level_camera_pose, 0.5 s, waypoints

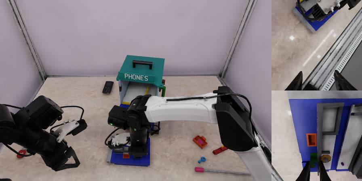R 11 619 357, 0 100 1, 6 -1 100, 17. L -199 514 279, 45 89 10, 67 -26 -69, 59. Camera 664, 0 65 76, 100 0 0
R503655339500600501506499600017 L450628320545589510567474431059

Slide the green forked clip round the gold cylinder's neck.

R502655333500600500517500599014 L450628320545589510567474430060
